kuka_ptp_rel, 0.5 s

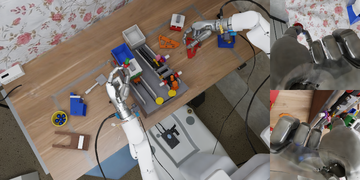R joints -51 -48 5 -115 0 -37 61, 511 -209 231, -24 72 -65, -82 21 53, 26, tips -61 -143 236, -57 -177 236, -29 -143 139, -8 -143 134, 11 -149 126. L joints 69 21 7 -120 -24 -2 8, 543 128 361, 38 -89 27, 91 31 -27, 8, tips -58 158 216, -59 176 219, -33 153 124, -12 156 120, 8 161 112. Camera 275 271 1205, 20 -14 -97, -58 -81 0

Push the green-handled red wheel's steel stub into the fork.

R: GRIP(27.5)
L: PTP_REL {A1 -4.00, A2 -4.34, A3 5.31, A4 -1.22, A5 -11.06, A6 4.31, A7 0.36}
L: GRIP(0.0)
